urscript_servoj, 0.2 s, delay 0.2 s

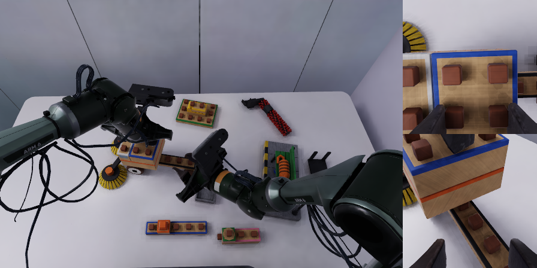R joints 43 107 -34 -8 -40 1, 301 6 112, 58 66 -47, 76 -65 1, 45. L joints -31 103 -78 9 55 -27, 353 105 156, 25 -5 -97, -19 -98 0, 45. Camera 2 -33 704, 55 -1 -83, -2 -100 0
servoj([0.7559, 1.8739, -0.6005, -0.1347, -0.7035, 0.0200]) # right
rq_move(141) # right
servoj([-0.5489, 1.8009, -1.3683, 0.1623, 0.9619, -0.4675]) # left
rq_move(139) # left

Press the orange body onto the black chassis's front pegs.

rq_move(138) # right
servoj([-0.5538, 1.8088, -1.3680, 0.1594, 0.9605, -0.4737]) # left
rq_move(255) # left
